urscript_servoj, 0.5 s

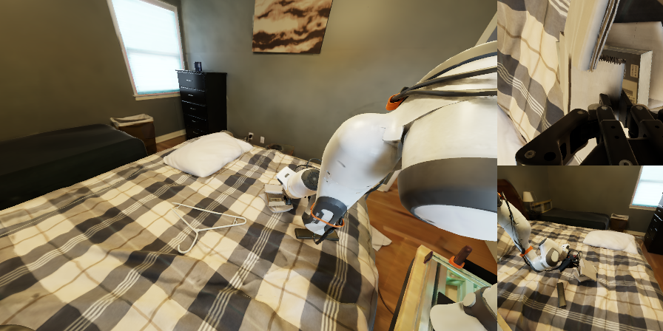R joints 50 56 -46 -133 3 200 -26, 613 -66 115, 53 -42 -74, -56 48 -68, 14. Camera 262 488 641, 65 -56 -52, -63 -77 6
servoj([0.8736, 0.9742, -0.8103, -2.3166, 0.0444, 3.4873, -0.4623])
rq_move(213)

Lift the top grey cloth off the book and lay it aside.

servoj([0.8627, 0.7554, -0.8846, -2.3832, -0.0511, 3.3882, -0.5753])
rq_move(254)
